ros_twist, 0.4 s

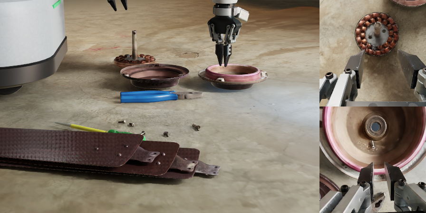R 493 -127 76, 1 0 -100, 67 -74 1, 16. L 217 157 196, 30 -30 -90, -70 -71 0, 45. Camera 228 -1454 363, 7 95 -29, 100 -7 0

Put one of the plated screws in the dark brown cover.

right_twist: {linear: {x: -0.097, y: -0.096, z: 0.003}, angular: {x: 0.00, y: 0.01, z: -0.30}}
right_gripper: {position: 0.024}
left_twist: {linear: {x: 0.000, y: 0.000, z: 0.000}, angular: {x: 0.00, y: 0.00, z: 0.00}}
left_gripper: {position: 0.046}
